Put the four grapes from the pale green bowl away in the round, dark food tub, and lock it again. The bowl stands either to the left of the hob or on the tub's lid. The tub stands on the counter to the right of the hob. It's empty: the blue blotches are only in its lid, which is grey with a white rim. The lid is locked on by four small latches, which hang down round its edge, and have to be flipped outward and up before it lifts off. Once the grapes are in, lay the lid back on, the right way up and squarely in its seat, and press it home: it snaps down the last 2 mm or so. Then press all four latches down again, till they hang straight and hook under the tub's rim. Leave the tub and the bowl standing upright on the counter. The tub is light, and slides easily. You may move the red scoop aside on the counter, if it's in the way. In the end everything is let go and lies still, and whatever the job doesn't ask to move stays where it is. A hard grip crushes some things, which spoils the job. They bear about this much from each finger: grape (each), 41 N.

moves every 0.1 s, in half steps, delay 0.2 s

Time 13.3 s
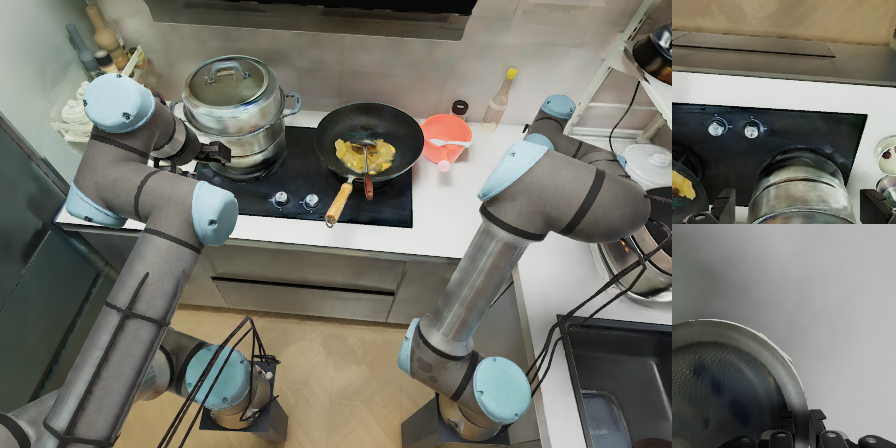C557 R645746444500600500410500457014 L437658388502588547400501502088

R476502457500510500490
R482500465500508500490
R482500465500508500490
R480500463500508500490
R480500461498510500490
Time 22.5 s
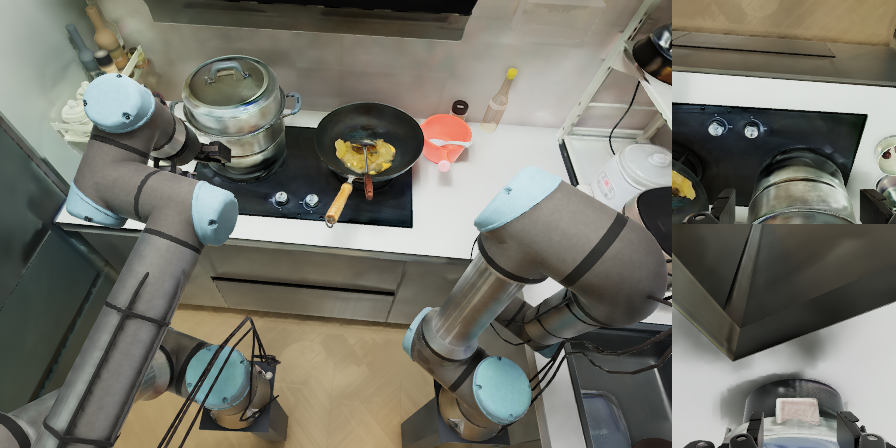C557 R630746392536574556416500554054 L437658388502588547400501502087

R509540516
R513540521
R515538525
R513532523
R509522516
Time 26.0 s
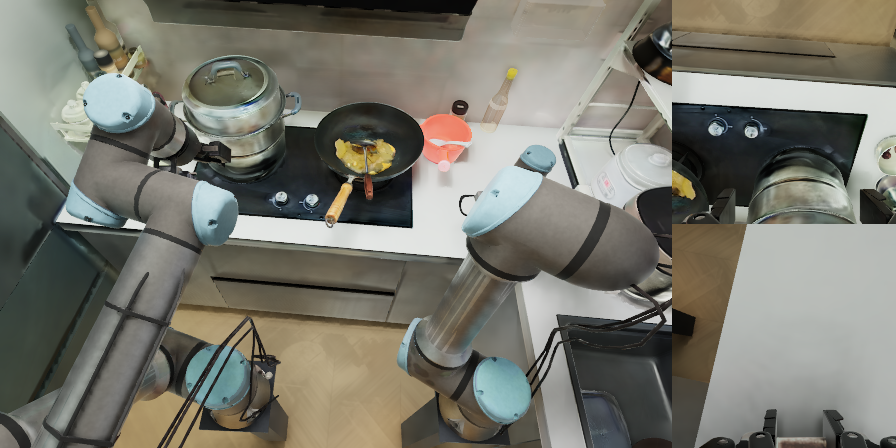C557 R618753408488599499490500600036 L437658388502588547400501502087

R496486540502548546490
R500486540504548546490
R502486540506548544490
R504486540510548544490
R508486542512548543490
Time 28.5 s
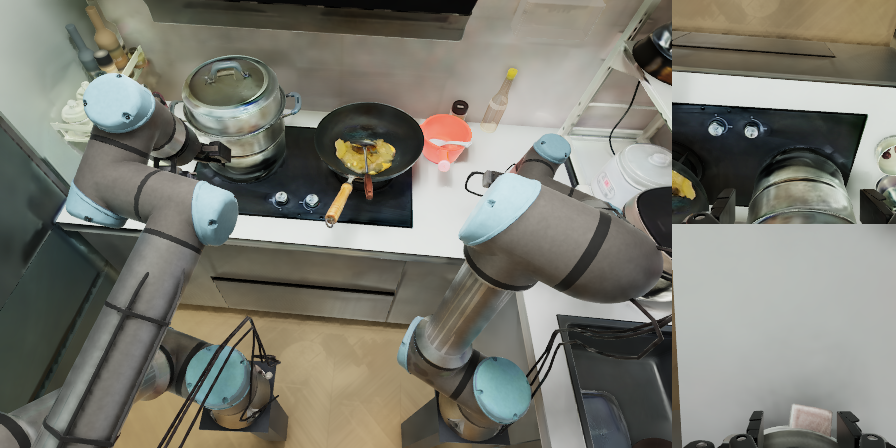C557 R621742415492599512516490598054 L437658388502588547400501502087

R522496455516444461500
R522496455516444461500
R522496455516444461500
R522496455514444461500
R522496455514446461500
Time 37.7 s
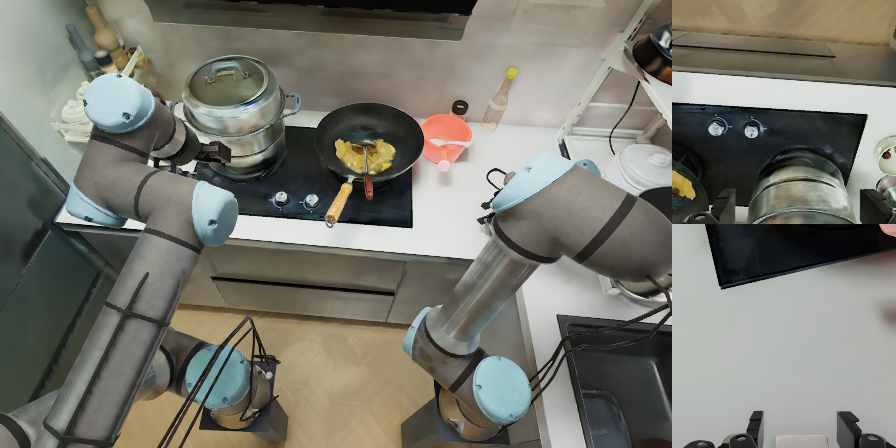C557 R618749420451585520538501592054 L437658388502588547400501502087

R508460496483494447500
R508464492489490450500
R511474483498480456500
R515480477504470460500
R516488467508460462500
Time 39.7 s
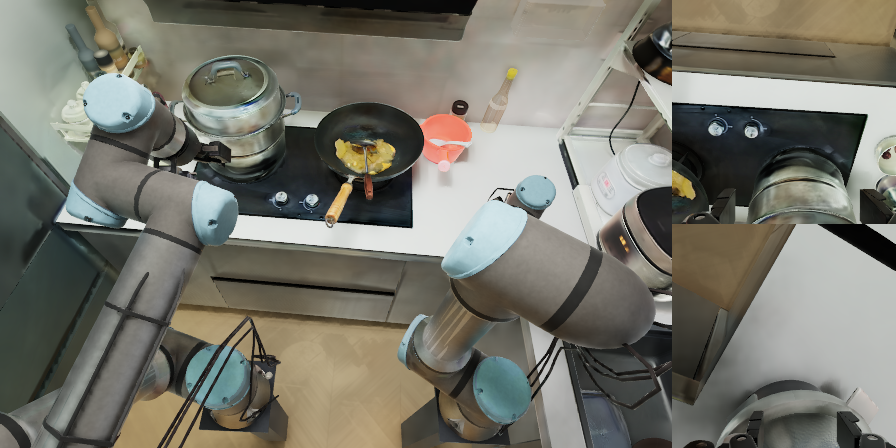C557 R627741402518593532453480586054 L437658388502588547400501502087

R513490473511462473500
R511488475509466476500
R513484473511460471500
R515480471512456469500
R514476467514450465500
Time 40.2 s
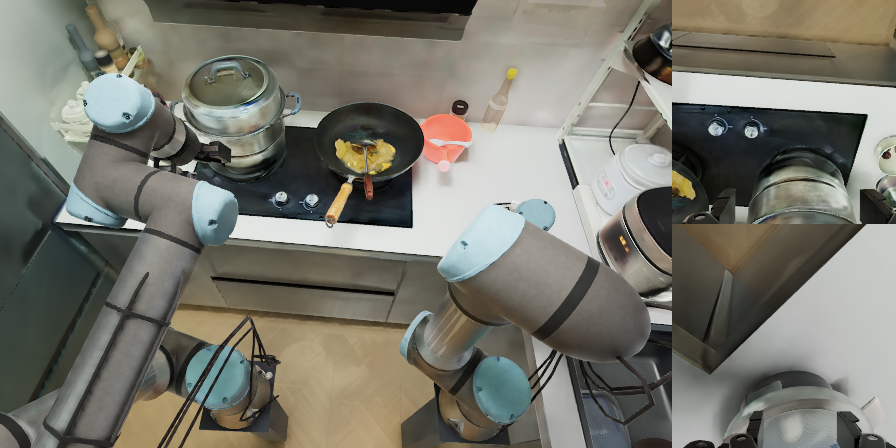C557 R629740397524588542433483572054 L437658388502588547400501502087

R514474465514448463500
R514472465516446461500
R514472465516446461500
R511478473512458469500
R507484482507472478500
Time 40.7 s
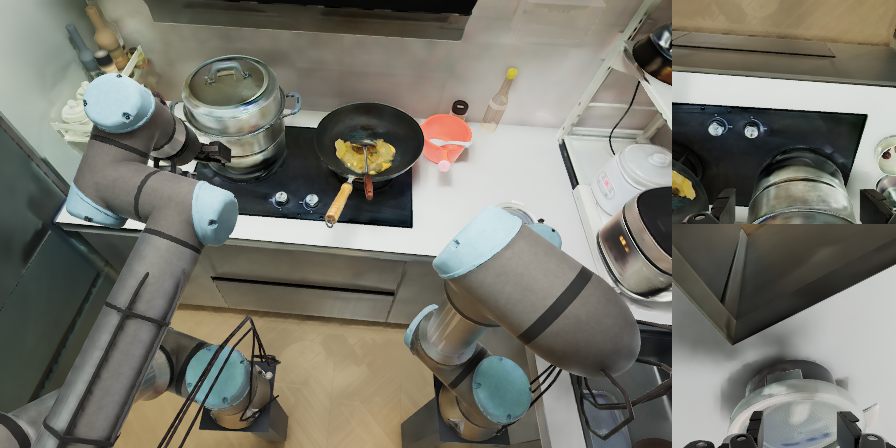C557 R631737392525580555415492552054 L437658388502588547400501502087

R505490490503484486500
R504494494502492492500
R502496496
hold
hold
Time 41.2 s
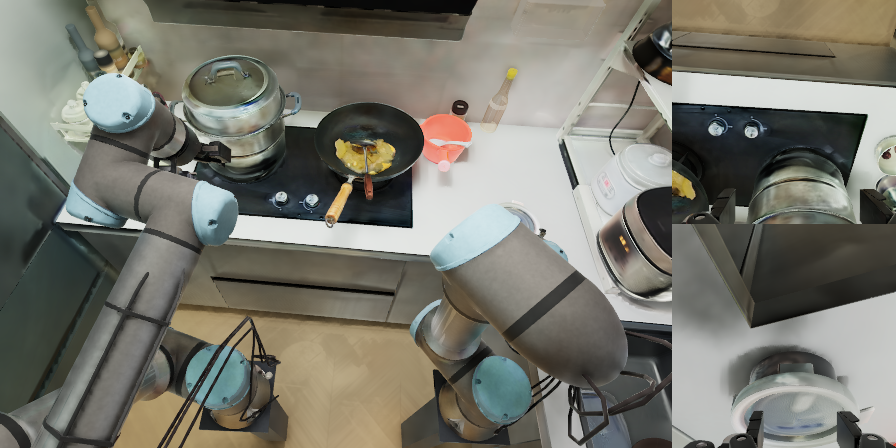C557 R632735390525575562408499539054 L437658388502588547400501502087

hold
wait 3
R500514502
R500526504
R500536506
R500544506
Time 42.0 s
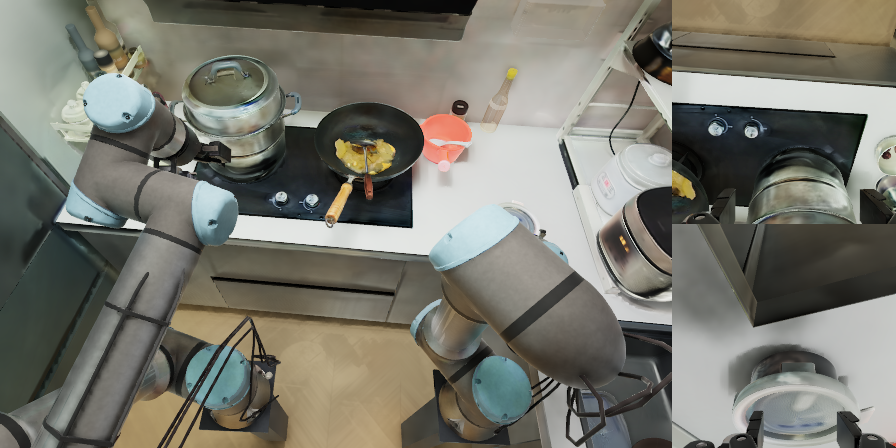C557 R633735389526574562408500538054 L437658388502588547400501502087

R500548506
R498548506
R498550506
R498550506
R498540504
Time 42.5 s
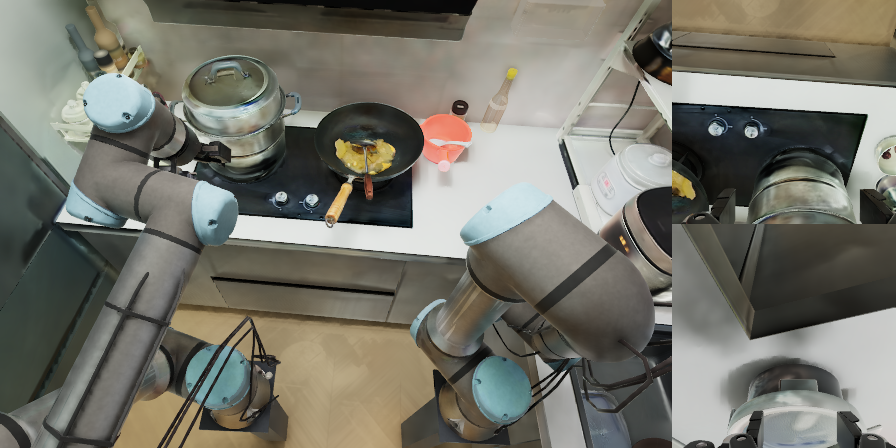C557 R633741390526574562408500538054 L437658388502588547400501502087

R500540504
R500540506
R500542506
R503542512
R505542518
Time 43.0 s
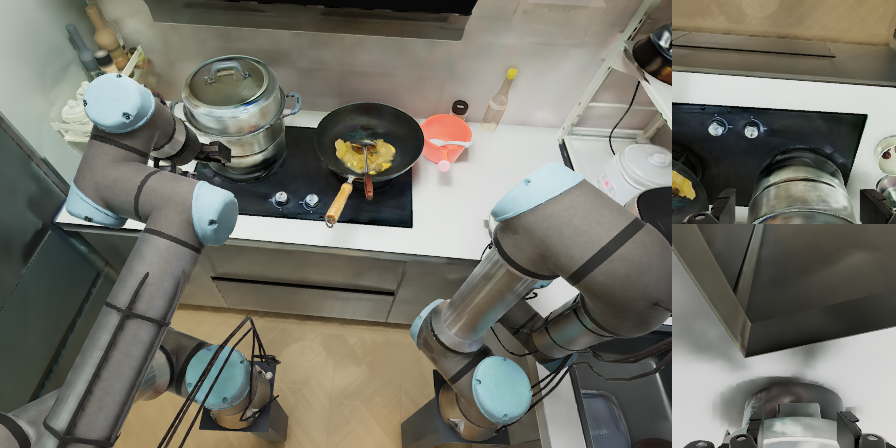C557 R633748391526574562408500538054 L437658388502588547400501502087

R509540524
R511540527
R509532524
R507522518
R505514510
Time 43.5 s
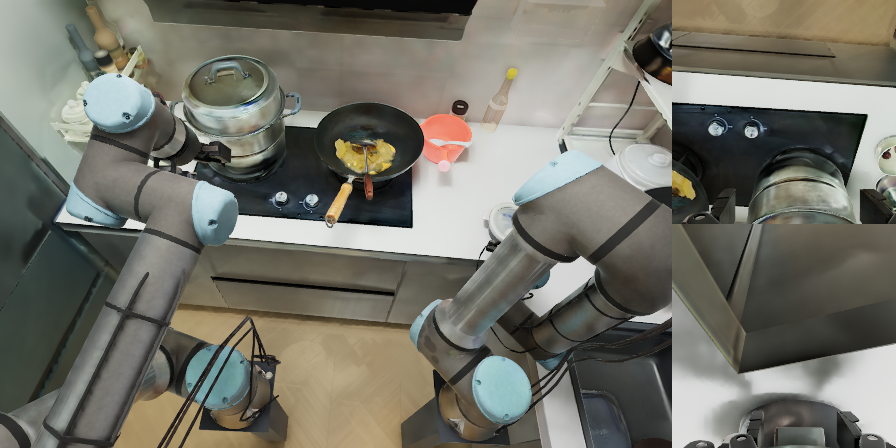C557 R634754394526574562408500538054 L437658388502588547400501502087

R502508506500500500460
R502504504500500500460
R500502502500500500460
hold
R500500500500500500462
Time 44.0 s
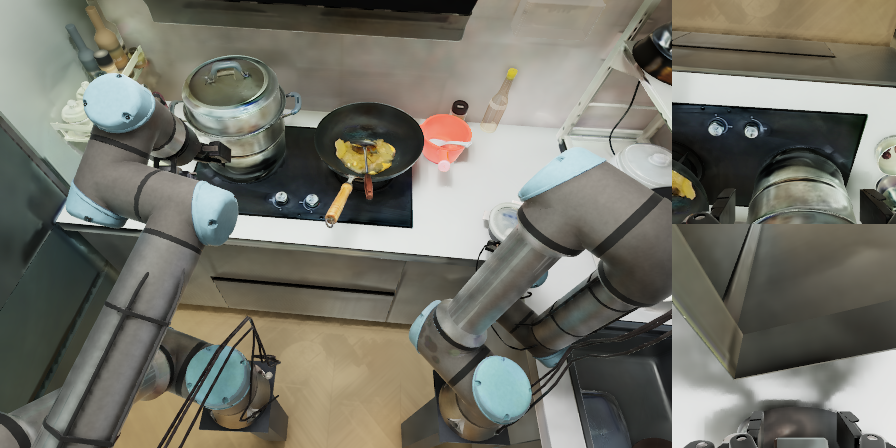C557 R634756395526574562408500538047 L437658388502588547400501502087

R500500500500500500465
R492500500490512505465
R484500501480526509465
R476498501473538515490
R468498502467546520490
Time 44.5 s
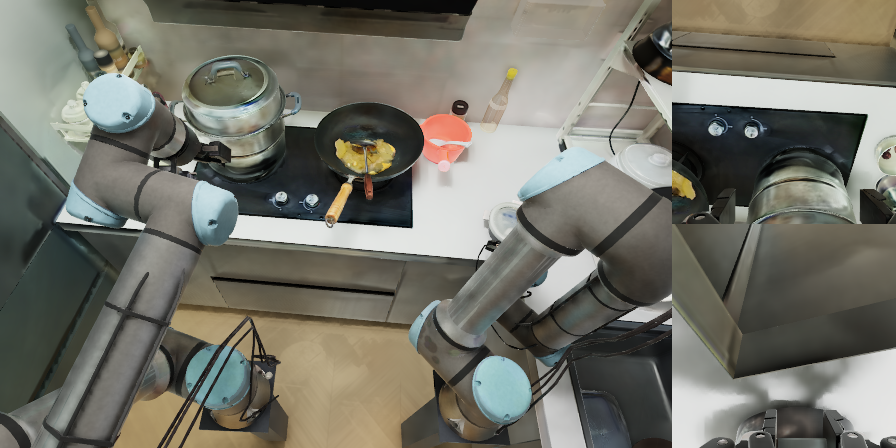C557 R634756396526575561408500540036 L437658388502588547400501502087

R464496504465550524490
R460496504463552526490
R460494506465552526490
R460494508465552528490
R463492512468552530490
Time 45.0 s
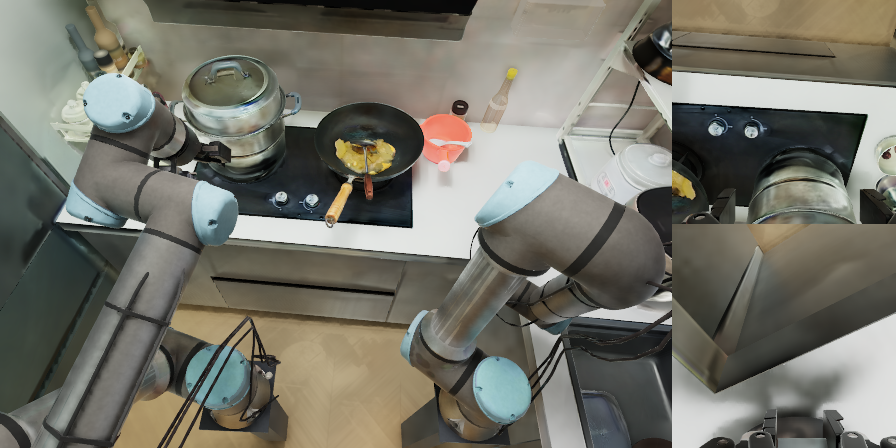C557 R630756396530586541420499560036 L437658388502588547400501502087

R463492516470552532490
R465492518472552534490
R465490520472552536490
R465490522474552537490
R467490526476552539490
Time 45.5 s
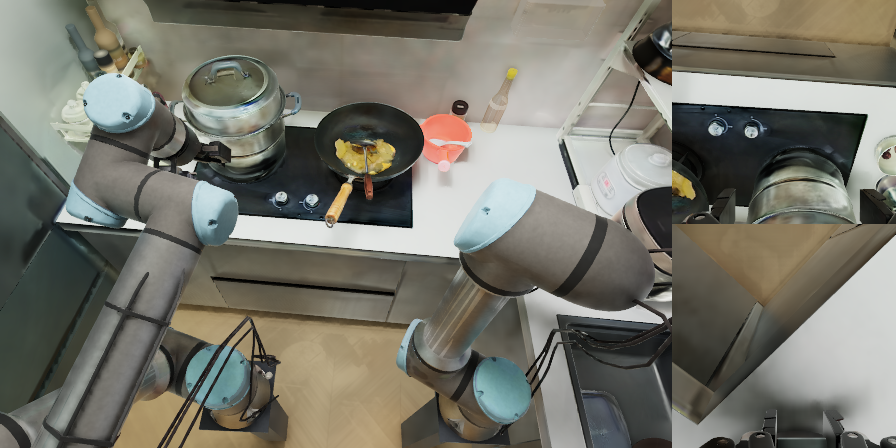C557 R625756399523596518439499580036 L437658388502588547400501502087

R469490528480552539490
R472490530482552541490
R474490531484554541490
R478490533486554543490
R480488537488554543490
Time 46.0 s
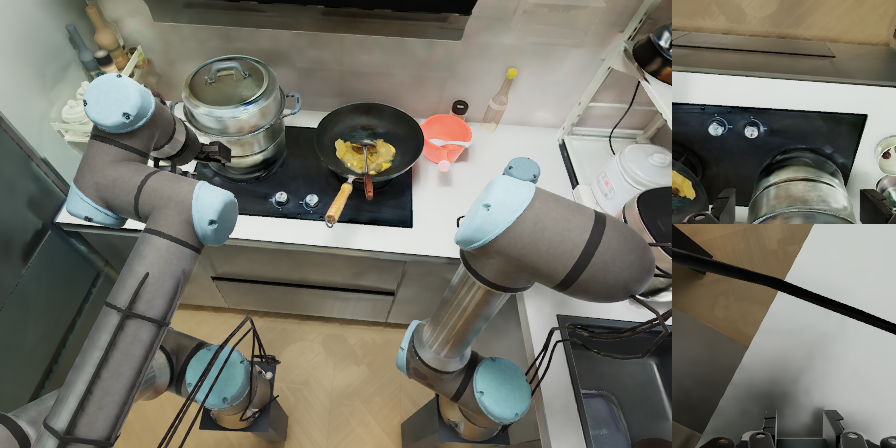C557 R620754403506600503463499593036 L437658388502588547400501502087

R482488539490554545490
R486488541494554544490
R490488541496554544490
R492486542498552544490
R496486542500552546490
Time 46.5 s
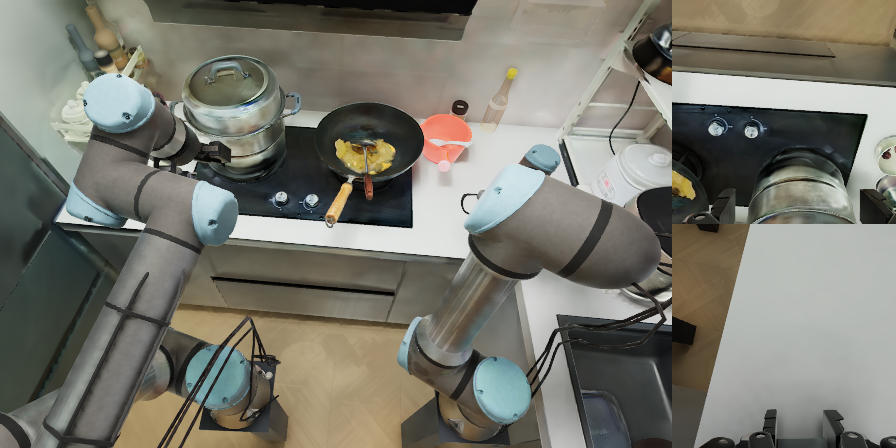C557 R617753408483599499491500600036 L437658388502588547400501502087

R498486544504552546490
R502486544506554546490
R506486544508554544490
R508484546510554544490
R508488534510540534490
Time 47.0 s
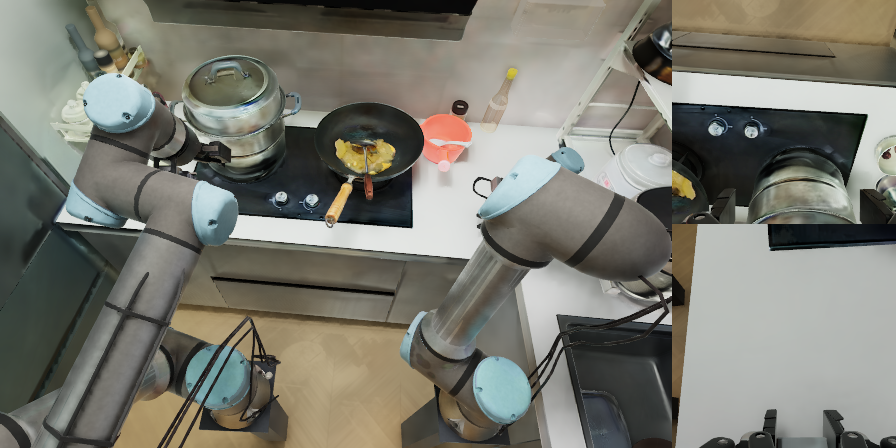C557 R617751415461592507518500598036 L437658388502588547400501502087

R507490524507528522490
R505494512505516512519
R502498506502508506519
R502496502500504502519
R500494500498502498519
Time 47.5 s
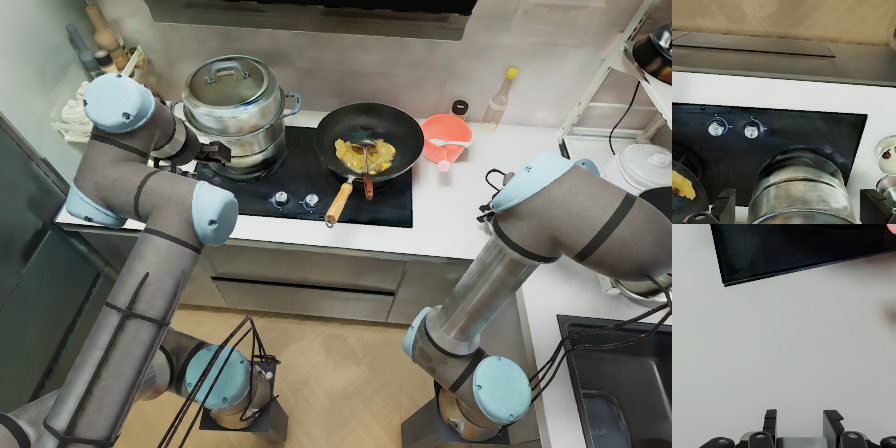C557 R618749420450584520537500593036 L437658388502588547400501502087

R502484498493502482514
R502472498486500469500
R504462498484498455500
R506456498479498447500
R508460494483494447500
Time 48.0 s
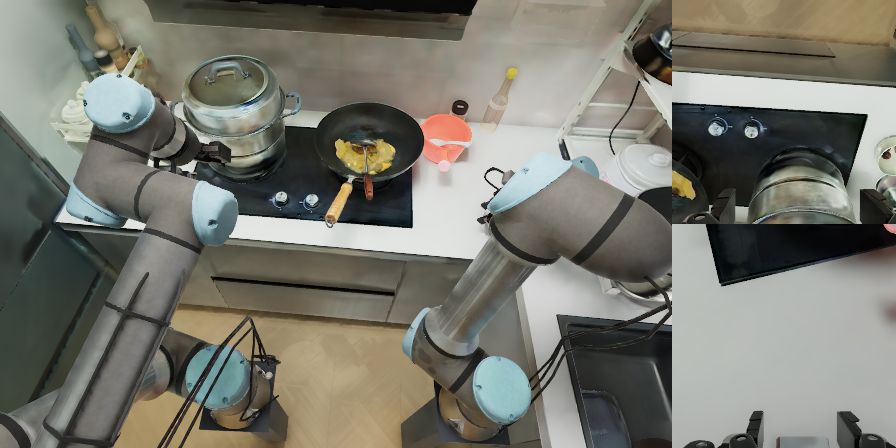C557 R618748420455587518538501592054 L437658388502588547400501502087

R510464491489490450500
R511472483498480456500
R515480477504470460500
R516488467508460462500
R518492463512454461500
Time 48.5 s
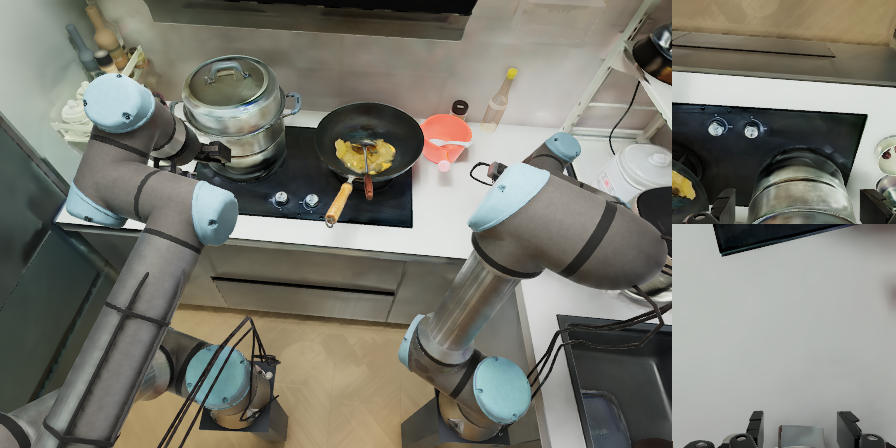C557 R619743419478597510534498594054 L437658388502588547400501502087

R520494459514448461500
R520496457516446461500
R520496457516444461500
R520496455516444461500
R522496455516444461500
